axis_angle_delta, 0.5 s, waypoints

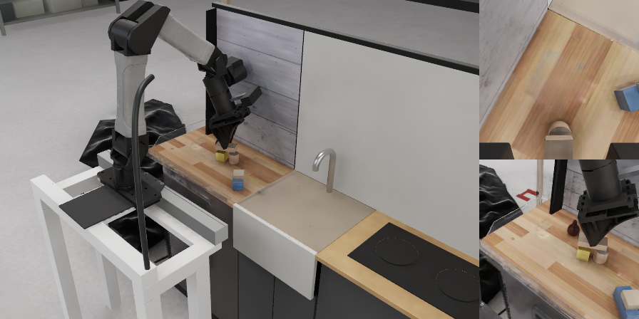R 305 -32 56, 16 -38 -91, -89 -45 3, 24. Camera -515 -940 714, 60 62 -50, 72 -69 0

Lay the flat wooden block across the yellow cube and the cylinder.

position: -0.2 -0.1 -0.7; rotation: 0.50 -0.33 -0.80 1.1; gripper: 0.0
